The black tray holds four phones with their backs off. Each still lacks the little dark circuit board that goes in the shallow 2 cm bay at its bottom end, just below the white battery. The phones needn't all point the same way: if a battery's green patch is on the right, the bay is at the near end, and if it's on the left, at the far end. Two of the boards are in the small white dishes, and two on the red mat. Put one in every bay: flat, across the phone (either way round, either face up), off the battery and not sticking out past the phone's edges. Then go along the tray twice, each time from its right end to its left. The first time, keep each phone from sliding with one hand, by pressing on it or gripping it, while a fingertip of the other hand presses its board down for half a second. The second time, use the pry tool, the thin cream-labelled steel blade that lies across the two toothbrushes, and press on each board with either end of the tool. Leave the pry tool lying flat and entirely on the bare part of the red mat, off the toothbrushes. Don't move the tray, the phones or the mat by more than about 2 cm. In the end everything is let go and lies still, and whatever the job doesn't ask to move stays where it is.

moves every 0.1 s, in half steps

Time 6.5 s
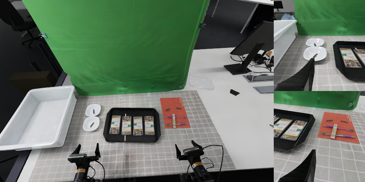C548 R560701324484537591598493519100 L417691321493517598600501507100

R500474506493502501475 L499492504491500506460
R503450511486504500475 L496484510483500508460
R504420527479506501488 L493472521474500514460
R505404540474510502500 L491464528469500516475
R504396565470512504500 L486460544464502521488
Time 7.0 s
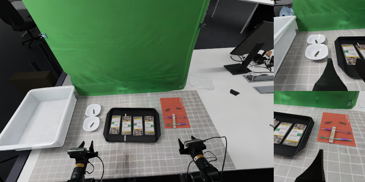C548 R560688328487548587598496517075 L416687324492531595600508506043

R504392585467514504500 L484458552460504522500
R506398616467514504500 L479458570459506523500
R510402637466516502500 L477460583457508522500
R515426663466516502500 L473470601457512519500
R518444680465516504500 L473478613457514516500
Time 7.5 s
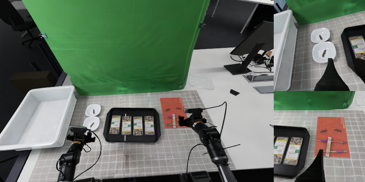C548 R562666355494566575600501507075 L411679340489556582597524496041

R525484693463518505500 L467500624456518515500
R529512697463520505500 L462516628457518513500
R535562686460520505500 L460548620455520511500
R541594675460520505500 L458574612452520508500
R547642644456518503500 L462606593449520502500
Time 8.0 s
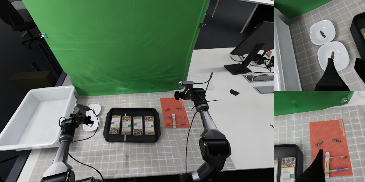C548 R566672393499582557600505495075 L403685364492578563593528477041

R549670620453518503500 L465626576449520499500
R548690581450518503500 L472644546449520493500
R547696555450518503500 L478650526449520491500
R541682525455514502500 L486638508455518488500
R537666506460512502500 L492624497461516488500
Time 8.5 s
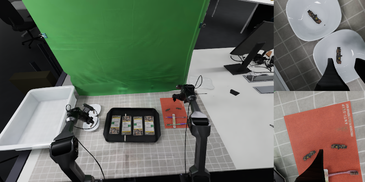C548 R575714411501597524598504482075 L396718374502596528589511455041

R526602498475508500500 L497576494475510491500
R516546496487506498500 L501534496487504496500
R510506499 L503506500
R508494500 L503498500
R507496499 L503498500
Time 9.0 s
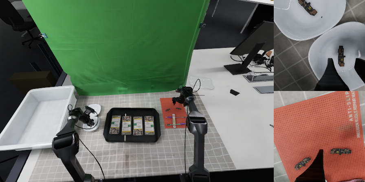C548 R577723411501599516598503479075 L396724373505598521588506452041

R509500497
R506500497
R506502497
R504502499
hold
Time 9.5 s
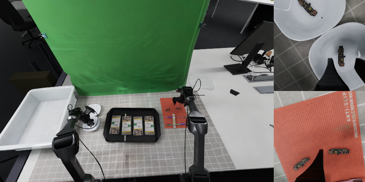C548 R578723411502599516598502479075 L396724373505598521588506452041

hold
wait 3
R494516491496504501495 L507514499496502499495
R488534481489506503495 L517528497492504497495
R489544483489506503494 L516538496492504497494
R489548486487502501494 L513538499492504497494
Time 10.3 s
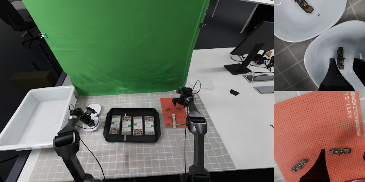C548 R578726410502599513597502475069 L397728372507598517587503451035

R490542490490500501494 L509532497493502498494
R490534493493498501494 L506528497493502498494
R492522494494498500494 L507522496494502500494
R492516494496498501494 L507518493494502500494
R492514494496498501494 L507516493494502500494
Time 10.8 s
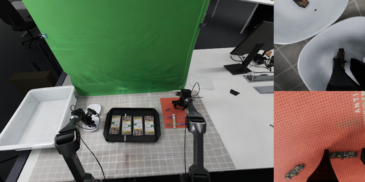C548 R578733408502600508597501475057 L398732372508599513587499451023

R492512494496498501494 L506518492494502500494
R489514494496498501494 L507520490493502498494
R487516493496498501494 L506520489493502498494
R489514494496498501494 L507518490494502500494
R490510496496498501494 L507516490494502500494
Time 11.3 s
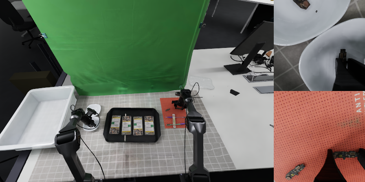C548 R577733408502600508597500475047 L398732372508599514587499451014

R490508496499498501494 L506514492496502499495
R492506497499498501494 L504512493497502500495
R490510496499498501495 L506516492494502500507
R492512491496498501507 L507518490
R490498496499498501500 L504502496500502500500
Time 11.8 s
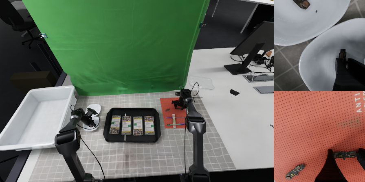C548 R577733408502600508597500475046 L398732372508599513587499451014

R492484500503498500500 L503488503504502501500
R490460501507498502500 L503466503508502503500
R491436503511498500500 L503444500514500503500
R493424501514498500500 L503432500518500505500
R492424500514498500500 L504432499518502505500
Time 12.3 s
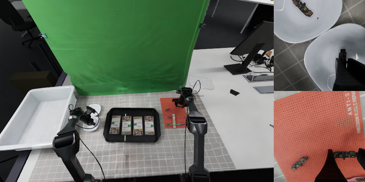C548 R577726409502599512597501475046 L398726373507598519587503451014

R493450498508498500500 L503458497511502503500
R493474498 L501478496
R493490498 L501494496
R493492498 L501498496
R493492498 L501496496
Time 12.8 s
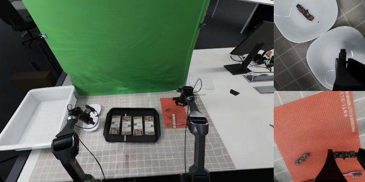C548 R577720409502599515597502475046 L398721373506597523587506451014

R493492498 L501496496
R493492498 L500498497
R494494500
R496498499
hold
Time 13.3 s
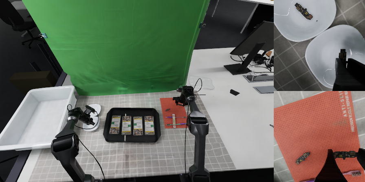C548 R577719409502599515597502475046 L398721372506597523587506451014

hold
hold
hold
hold
R475500494 L513496504499504501500
R452500488 L527494510499510501500
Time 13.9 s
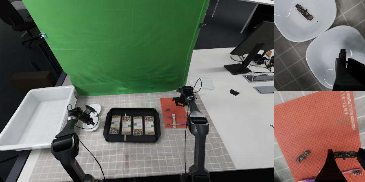C548 R575720407502599514597502476046 L399720373506597524586507450014

R407500481501494501500 L555494522497526503500
R377498479504492501500 L573494530496542507500
R355498476506490503500 L589500534494558508500
R348498475506488503500 L593506533490570510500
R348498475504488501500 L591508531490576510500
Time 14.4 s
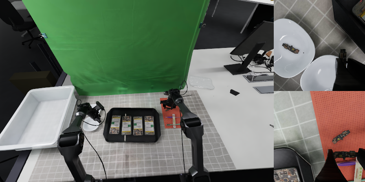C548 R547719400498599513599504483046 L414719380510597521565510425014

R349498473504486501500 L589508528491578508500
R348498472504486501500 L589508528493578507500
R348498472506486503500 L589506528493578507500
R346498473506486503500 L587512527496572507500
R348504472504488501500 L586518526499568504500
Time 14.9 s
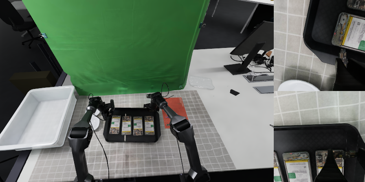C548 R514718394493598516600507495046 L432719388515598514518511402014

R355518471503490500500 L575530520497556503500
R361528468501492499500 L565540518497548500500
R394542477500494497500 L549540511496534501500
R428552486 L535536505494522500500
R463546494 L524526502494512500500
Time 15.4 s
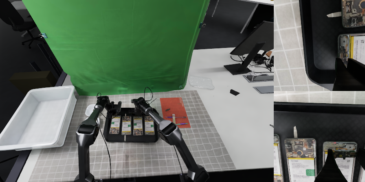C548 R488723386492598516600508503046 L442726392518598509492511401014

R487536504 L516520499494506500500
R498520507 L511514497494504500500
R500512508 L510510496
R501508510 L509506494
R501508510 L509506494
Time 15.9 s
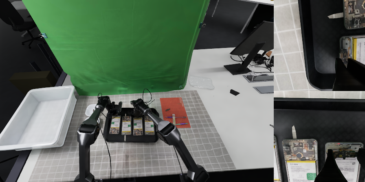C548 R487726386493599515600507502046 L443727393518598508491510401014

R503508511 L510506493
R504508510 L507504493
R503508506 L504502496
R501504504
hold
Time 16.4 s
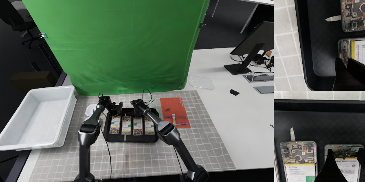C548 R488727387494599515600506501046 L444728392518598507490508401014

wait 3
R500502503 L499504499
R503506506 L500506497
R506510506 L501508496
R510512507499502499500 L502510493497500500500
R510512504 L501508496
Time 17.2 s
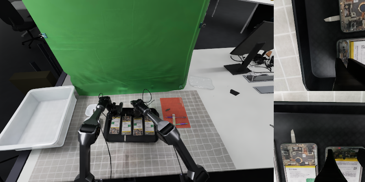C548 R487728388494598516600506501046 L444729391518598505490507401014

R510508504 L500504497
R507504502 L500504500
R507500502
R508500500
R507500499
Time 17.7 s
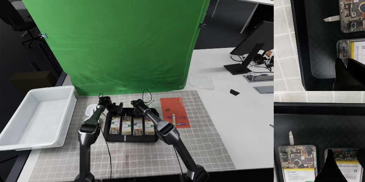C548 R488729388494598516600506501046 L444729391518598505490507401014

R507500499
R504500499
hold
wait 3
R499502496
R496502490499498499500
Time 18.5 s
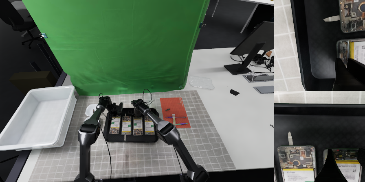C548 R488729388494599516600506501046 L444729391518598505490507401014

R496502490
R497500491
R497500494
R497500494
R496500496
R496500496
R496500496
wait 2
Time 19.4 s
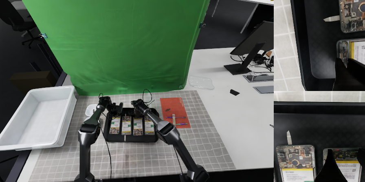C548 R488729388495599515600505501046 L444729391518598505490507401014

hold
hold
hold
hold
R503490500501500501529 L497490500503500500527
R506480500501500501529 L494478500506500500527
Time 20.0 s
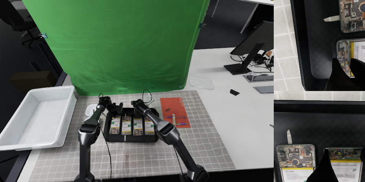C548 R488729387495599515600505501058 L444729391518598505490507401025

R523460506504498501516 L474456505507482499515
R538440511504496501500 L455434513510464499500
R575446523503488500500 L427440523507430499500
R607460533499484496500 L401458527501404499500
R635480539497476494500 L392478529497390497500
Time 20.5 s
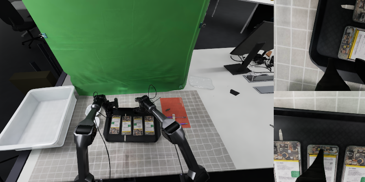C548 R501721391496599516600503508074 L435721393516598513526508404040

R644492539496472493500 L393486531497386497500
R645494541497466494500 L398488532499384496500
R639494543500464497500 L400492532500384494500
R639492543501464499500 L399496531502384493500
R639492543503464500500 L398496529503384494500
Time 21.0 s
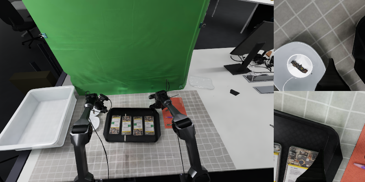C548 R532721398498599511595498530074 L416720398506598518588504452040

R632500542503468500500 L391498531506384492500
R625506540503472500500 L382502530509384492500
R591520531501480501500 L393516525506404492500
R558534522501486501500 L412528521503424494500
R525528512500492503500 L443520513503456497500
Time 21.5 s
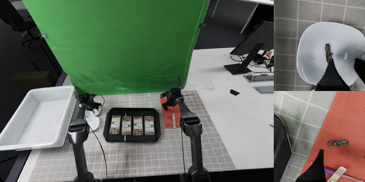C548 R554723404498599510590497543074 L399724403498598521599499515040

R504516510 L469506508501478501500
R496508507 L483494505503492503500
R493504507 L486490505504496504500
R493504507 L486492503
R494504506 L486492503
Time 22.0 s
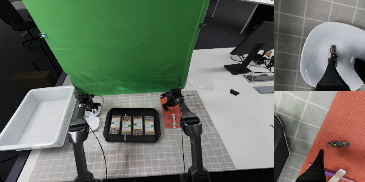C548 R554725404498600510589498545074 L397726403497598520597498523040

R496502507 L489492503
R499502504 L491494503
L494494503
L497494503
L500496500
